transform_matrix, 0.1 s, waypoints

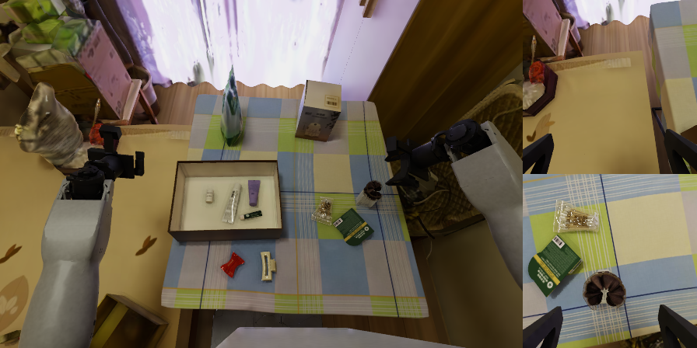R 521 -323 217, 10 40 -91, 98 -20 2, 75. L 563 443 215, 78 8 -62, -1 -99 -15, 89. Base. Head 0 62. Camera 159 61 860, 47 -2 -88, 1 -100 2
right matrix: 0.177 0.979 0.101 0.521 0.896 -0.202 0.396 -0.323 0.408 0.021 -0.913 0.217; gripper: 0.075
left matrix: 0.622 -0.014 0.783 0.563 -0.123 -0.989 0.080 0.443 0.773 -0.146 -0.617 0.215; gripper: 0.089
base: 0.000 0.000 0.000
head: 0.000 1.083

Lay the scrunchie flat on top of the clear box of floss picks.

right matrix: 0.192 0.977 0.090 0.516 0.897 -0.212 0.389 -0.320 0.399 0.006 -0.917 0.211; gripper: 0.076
left matrix: 0.622 -0.016 0.783 0.563 -0.123 -0.989 0.078 0.444 0.773 -0.145 -0.617 0.215
